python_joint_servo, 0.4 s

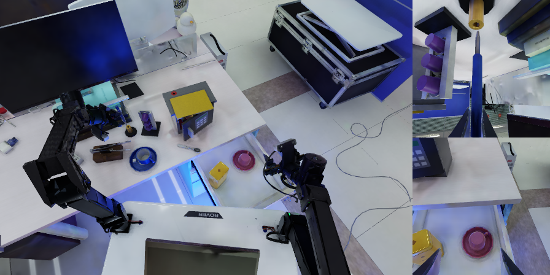R joints -7 40 20 -12 -29 -16, 261 -247 141, 78 39 -50, 44 -90 -1, 55. L joints 24 90 66 -32 36 -137, 394 371 165, 65 -36 -67, 49 87 0, 11. Camera -105 -2 873, 50 1 -87, 6 -100 2
right.servo_j([-0.129, 0.705, 0.347, -0.209, -0.509, -0.281])
right.gripper.move(0.055)
left.servo_j([0.427, 1.570, 1.157, -0.555, 0.620, -2.396])
left.gripper.move(0.011)

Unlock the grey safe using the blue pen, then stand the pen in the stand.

left.servo_j([0.425, 1.598, 1.067, -0.440, 0.620, -2.399])
left.gripper.move(0.000)
